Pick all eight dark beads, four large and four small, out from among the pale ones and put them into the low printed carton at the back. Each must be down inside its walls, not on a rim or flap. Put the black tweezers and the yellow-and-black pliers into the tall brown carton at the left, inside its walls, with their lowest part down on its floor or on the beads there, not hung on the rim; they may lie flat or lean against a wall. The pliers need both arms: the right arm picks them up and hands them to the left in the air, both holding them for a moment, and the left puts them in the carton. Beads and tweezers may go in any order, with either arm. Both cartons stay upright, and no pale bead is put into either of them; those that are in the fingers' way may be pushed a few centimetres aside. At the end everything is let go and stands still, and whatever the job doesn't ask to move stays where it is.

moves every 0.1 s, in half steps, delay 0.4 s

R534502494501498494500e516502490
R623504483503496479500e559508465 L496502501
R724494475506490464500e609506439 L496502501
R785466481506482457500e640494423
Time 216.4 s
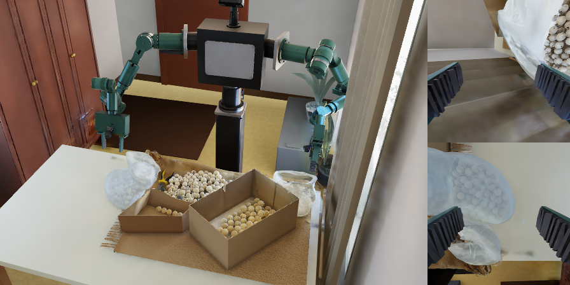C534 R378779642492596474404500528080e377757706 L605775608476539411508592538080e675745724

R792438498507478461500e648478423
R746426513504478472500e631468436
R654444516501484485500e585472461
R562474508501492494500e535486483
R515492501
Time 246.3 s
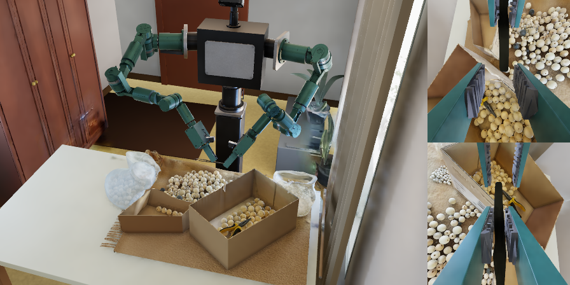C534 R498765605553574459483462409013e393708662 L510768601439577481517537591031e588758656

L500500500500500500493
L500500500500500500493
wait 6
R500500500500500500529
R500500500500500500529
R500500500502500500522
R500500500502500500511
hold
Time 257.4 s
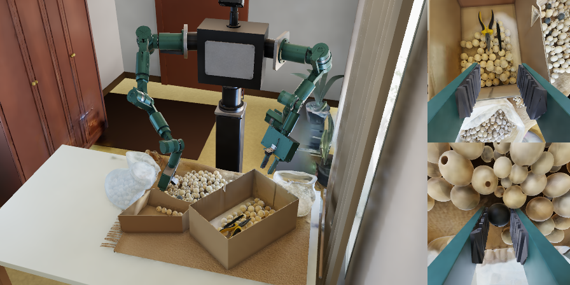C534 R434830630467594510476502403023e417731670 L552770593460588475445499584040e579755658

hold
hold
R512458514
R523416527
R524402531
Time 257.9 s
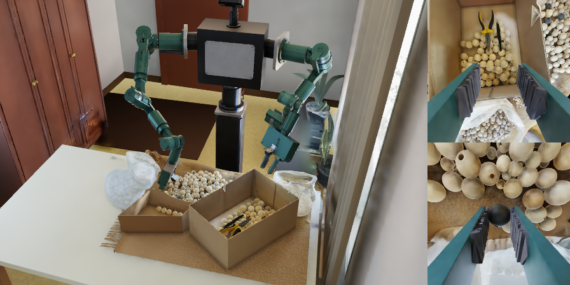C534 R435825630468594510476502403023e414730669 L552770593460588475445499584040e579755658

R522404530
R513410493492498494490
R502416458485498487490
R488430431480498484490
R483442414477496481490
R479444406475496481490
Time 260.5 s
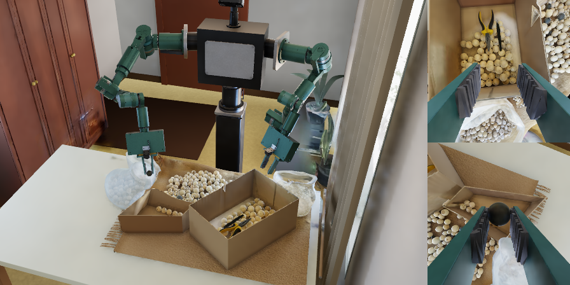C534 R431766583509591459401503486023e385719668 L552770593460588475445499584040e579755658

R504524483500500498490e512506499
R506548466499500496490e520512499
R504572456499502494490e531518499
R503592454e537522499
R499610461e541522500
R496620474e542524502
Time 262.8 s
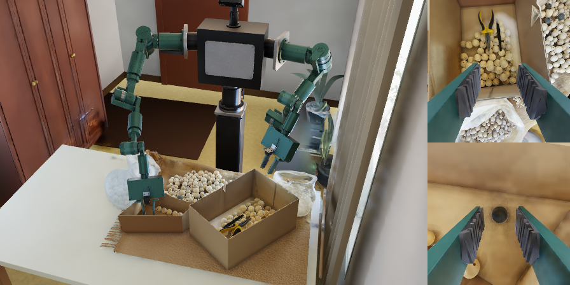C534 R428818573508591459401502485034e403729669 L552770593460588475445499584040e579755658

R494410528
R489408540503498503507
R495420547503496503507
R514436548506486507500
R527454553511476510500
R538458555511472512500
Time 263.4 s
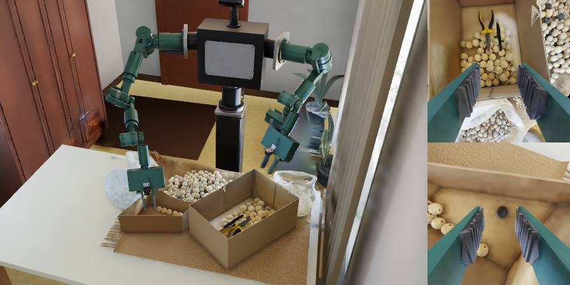C534 R428805576509590458401502485036e395730671 L552770593460588475445499584040e579755658

R538458555511472512500
R540460554511470512500
R540460554511470512500
R540458556513472511500
R540458554513472509500
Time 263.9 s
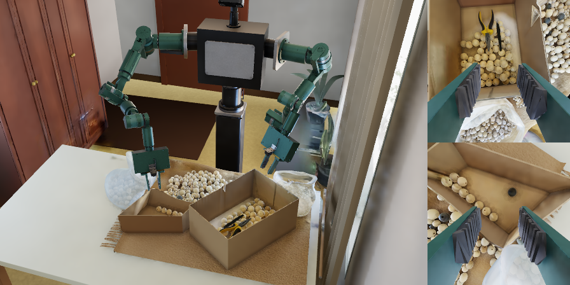C534 R434791590508594467405497468041e388727671 L552770593460588475445499584040e579755658

R525476529505484505500
R508494506
hold
hold
hold
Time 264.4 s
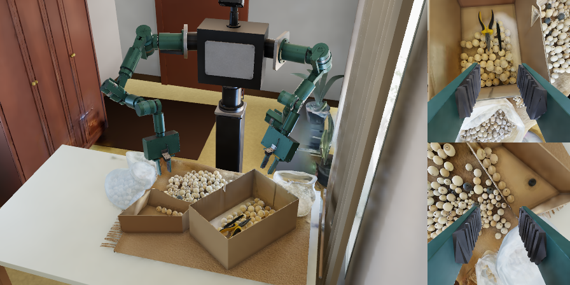C534 R444781604506598479417493444041e391722667 L552770593460588475445499584040e579755658

R505524505503494503500e509508502
R517586521510480508500e530526507
R531648542516464515500e553546514
R530678563519456518500e564554519
R525662568518458516500e561548522
R514608550511472512500e543532516
R508542523503488505500e518514508
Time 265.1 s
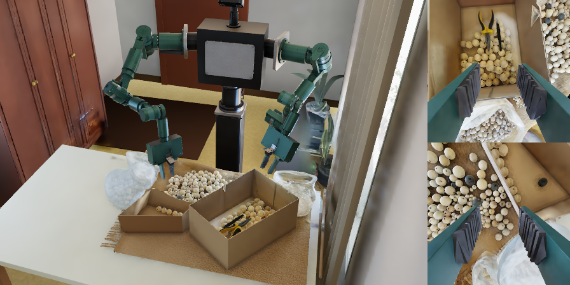C534 R447793607503599484425492435041e395724668 L552770593460588475445499584040e579755658

R503506503
hold
hold
hold
R500504502500500500466
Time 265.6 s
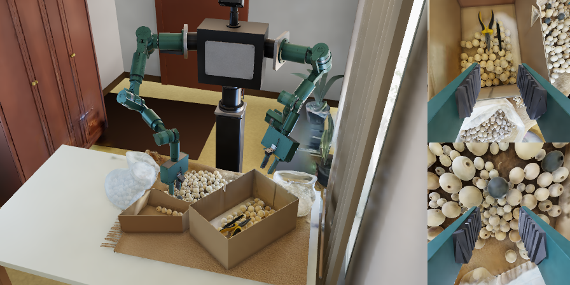C534 R451821619495600494444493417041e406733671 L552770593460588475445499584040e579755658

R500506502500500500466
R500508500500500500475
R500508500500500500486
R500514500
R502518500
R502512500
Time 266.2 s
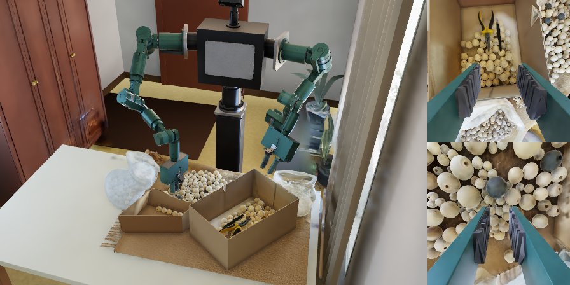C534 R451821618495600494444492417015e407733672 L552770593460588475445499584040e579755658

R502512500
R500516500
R500514502
R500506502
hold
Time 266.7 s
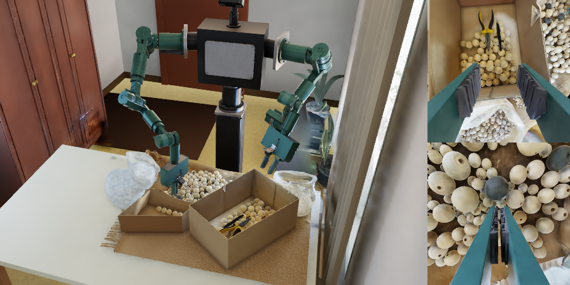C534 R451825618495600494444492417004e408734672 L552770593460588475445499584040e579755658

hold
hold
R500500500500500500534
R500500500500500500534
R500500500500500500525
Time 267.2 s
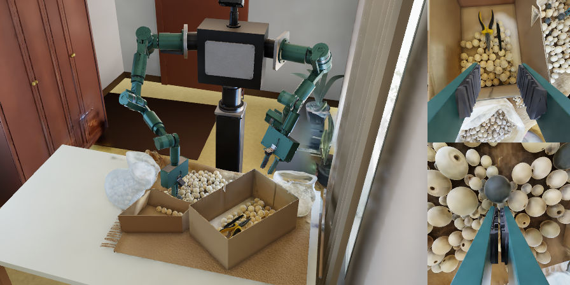C534 R451827619495600494444492417004e409735672 L552770593460588475445499584040e579755658

R500500500500500500514
hold
hold
hold
hold
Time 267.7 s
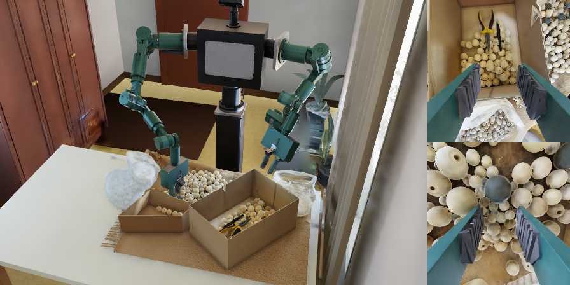C534 R451827619495600494444492417035e409735672 L552770593460588475445499584040e579755658

R500502500
R500504500
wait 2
R505502495
R508502492
R508500492
R506502492
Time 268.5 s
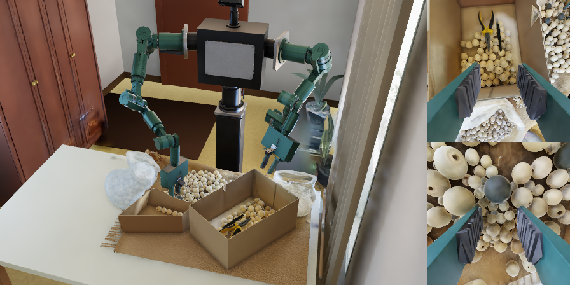C534 R451827618495600494444492417037e409735672 L552770593460588475445499584040e579755658

R509502494
R507502496
R505502497
R505502495
R505502495
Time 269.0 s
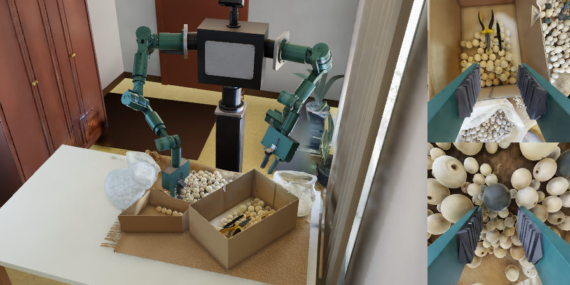C534 R452828617495600494444493417037e412734672 L552770593460588475445499584040e579755658

R505502497
R505502497
R505500497
R503500497
hold
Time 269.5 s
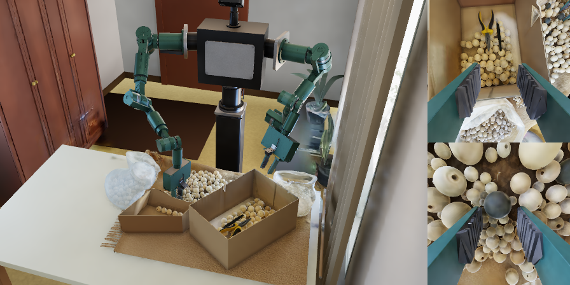C534 R454829616495600494444493417037e415733671 L552770593460588475445499584040e579755658

R504502499
R503502497
R503502497
R503502497
R505502497
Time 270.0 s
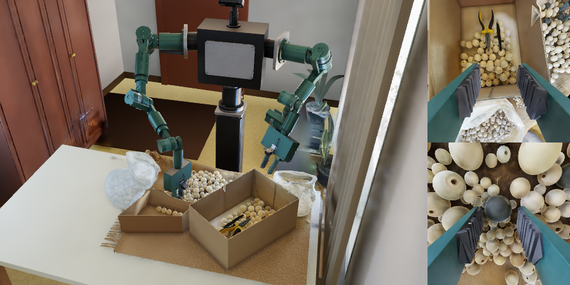C534 R455829615495600494444493417037e416733671 L552770593460588475445499584040e579755658

R505500497
hold
hold
hold
hold
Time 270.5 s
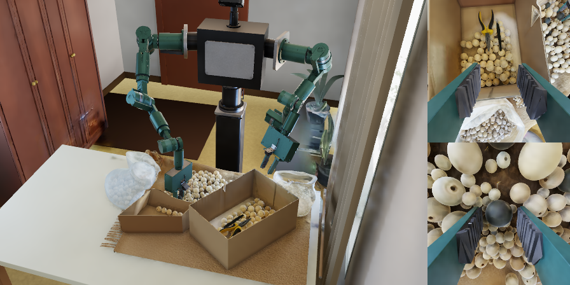C534 R456829615495600494444493417037e418732671 L552770593460588475445499584040e579755658

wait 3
R500502500500500500464
R500500500500500500464
R500500500500500500473
R500500500500500500476
R500500500500500500476
R500500500500500500476
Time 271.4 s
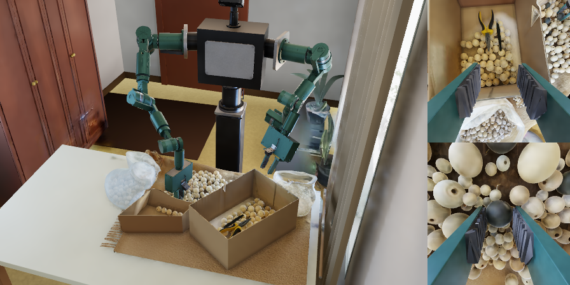C534 R456829614495600494444492417027e418732670 L552770593460588475445499584040e579755658

R500482500
R500462500
R500428500
R498402500
R494410485497506497490
R492426473494514493490
R491448469491522488490
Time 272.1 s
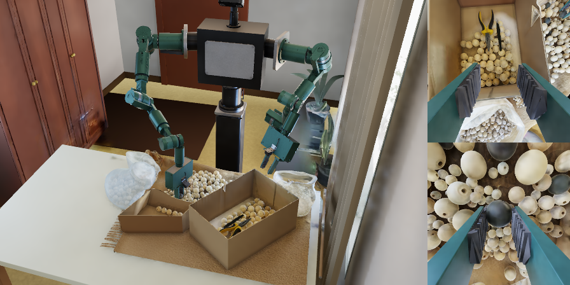C534 R457823615495600494445493417026e416731670 L552770593460588475445499584040e579755658

R492466465488528482490
R487474462486530483490
R488476460486530485490
R488476460486530485490
R488476460486530483490
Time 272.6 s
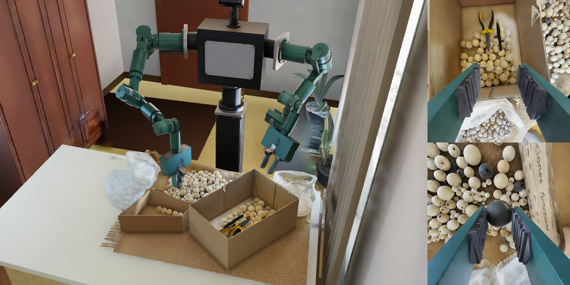C534 R455804609501599489434492425026e407726667 L552770593460588475445499584040e579755658

R486476460488530482490
R488476460488530482490
R488474458486530485490
R488476460486530485490
R490476459486530483490
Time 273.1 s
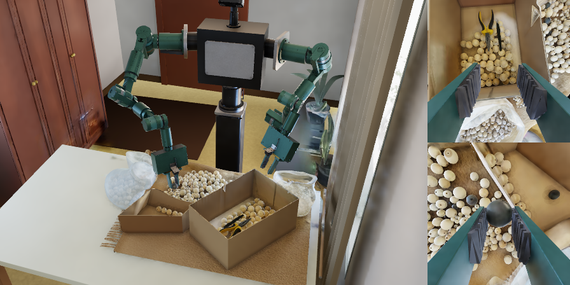C534 R453797599512596474415496448026e398729670 L552770593460588475445499584040e579755658

R488476460486530483490
R492486477494516491490
R497498495
hold
hold
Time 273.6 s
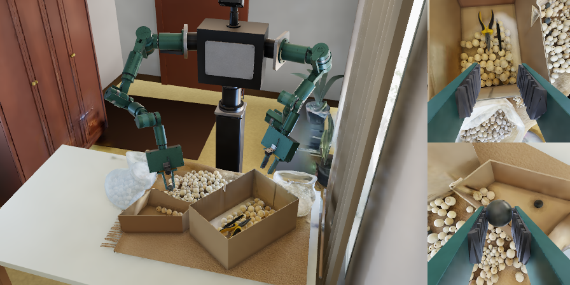C534 R450790588517589458404506474026e393731672 L552770593460588475445499584040e579755658

hold
R500502492e504500499
R497512470498502499490e516502498
R492528449495504497490e530506497
R488548441495504497490e542506494
R487564446e550504494
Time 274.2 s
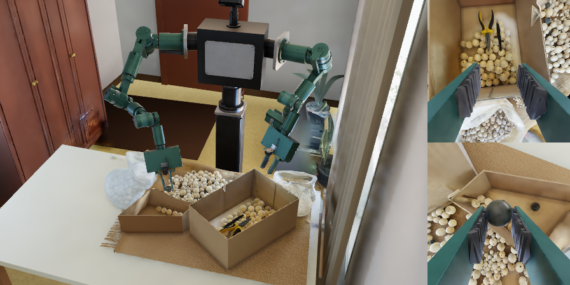C534 R449790586517588456403508479026e394732672 L552770593460588475445499584040e579755658

R489580462e554502493
R496588483502500500490e552502496
R502586500504498501490e549500497
R507570511505496503490e540498496
R507544513e525500500
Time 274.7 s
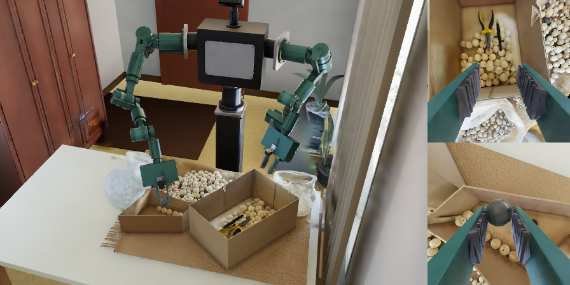C534 R446801572517586453402508480026e402733671 L552770593460588475445499584040e579755658

R505516505e508502500
hold
hold
hold
hold
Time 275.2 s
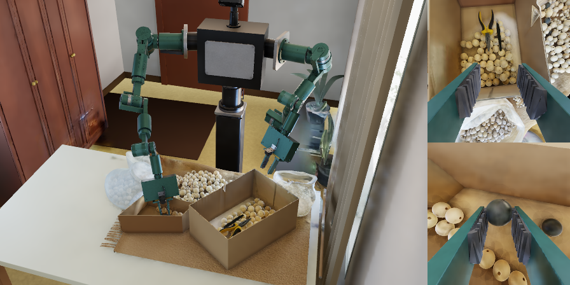C534 R445819573516588456403507479026e412733671 L552770593460588475445499584040e579755658

R500500500500500500516
R500500500500500500516
R500500500500500500512
hold
hold
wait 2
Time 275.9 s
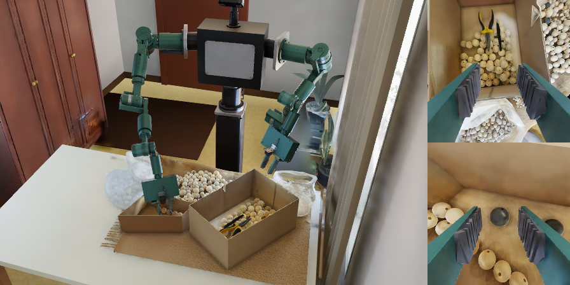C534 R446819573517588456403508479040e412733671 L552770593460588475445499584040e579755658

R494454516
R489410531
R489404542503498503500
R497410548505496505500
R536424547513492513500
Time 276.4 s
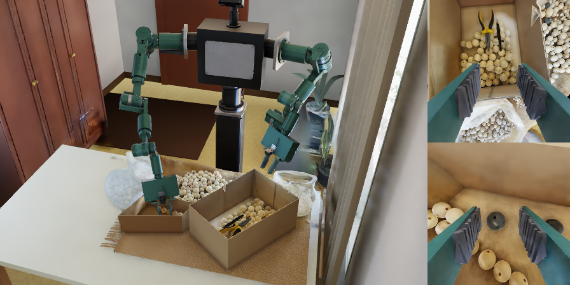C534 R446816573517588456403508479041e411734671 L552770593460588475445499584040e579755658

R567440548522486522500
R551462525512490514500
R514486505
hold
hold
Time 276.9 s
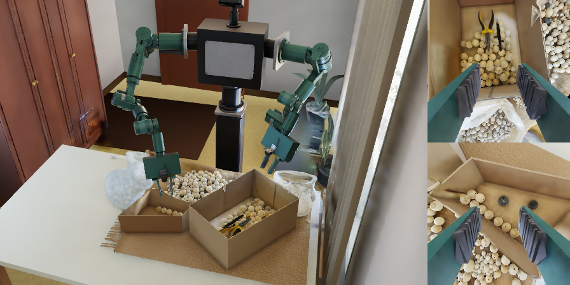C534 R449794585512592463403503475041e402734672 L552770593460588475445499584040e579755658

R523520509502502500500e517504502
R580566534504502501500e554514510
R648610567504502501500e598522522
R688626597e623524534
R693612610e627518541
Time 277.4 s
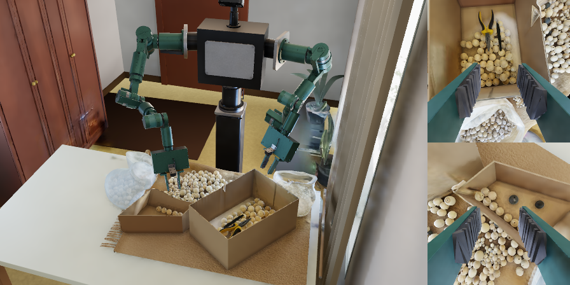C534 R454790586510593466404500472041e408730669 L552770593460588475445499584040e579755658

R664580600498494499500e609508542
R607544569496494499500e567504529
R544516529e526502512
R507502504
hold
